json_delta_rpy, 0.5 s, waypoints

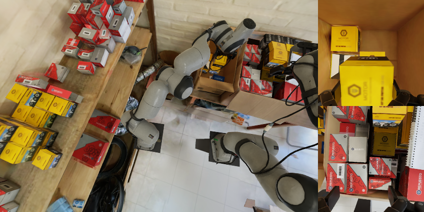R 370 -414 409, 17 -2 -99, -8 -100 0, 86. L 625 -197 194, 14 1 -99, -13 -99 -3, 82. Camera -48 129 1054, 25 11 -96, 15 -99 -7

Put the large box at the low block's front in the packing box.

{"right": {"position": {"x": 0.2, "y": 0.0, "z": 0.2}, "rotation": {"roll": 0.3, "pitch": 0.6, "yaw": -0.3}}, "left": {"position": {"x": 7.6, "y": -0.8, "z": -7.7}, "rotation": {"roll": -0.3, "pitch": -1.1, "yaw": -0.1}}}
